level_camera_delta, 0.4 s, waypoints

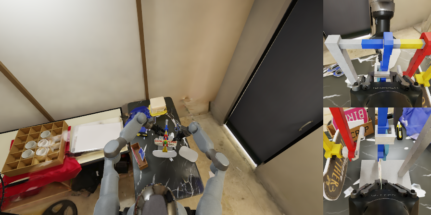R 114 1246 679, -57 82 4, 7 0 100, 3. L 40 1149 691, 70 71 -5, -7 0 -100, 37. Camera 1398, 1 75 66, 100 -1 0

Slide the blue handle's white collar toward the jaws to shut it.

R500492500500500501497 L500500500500500499463
